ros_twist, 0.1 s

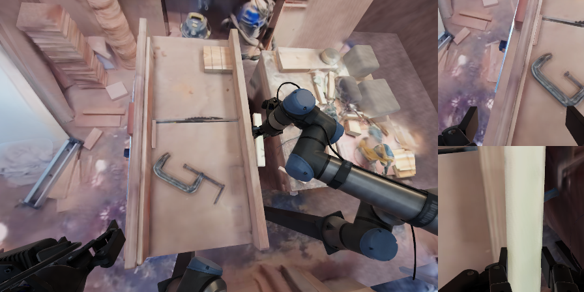R 546 -111 157, 1 1 -100, -27 -96 -1, 35. L 371 462 427, 47 2 -88, 3 -100 -1, 88. Camera 386 237 839, 23 -21 -95, -28 -95 14

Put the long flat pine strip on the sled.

right_twist: {linear: {x: 0.061, y: 0.265, z: -0.011}, angular: {x: 0.00, y: 0.01, z: 0.17}}
right_gripper: {position: 0.000}
left_twist: {linear: {x: 0.000, y: 0.000, z: 0.000}, angular: {x: 0.00, y: 0.00, z: 0.00}}
left_gripper: {position: 0.088}
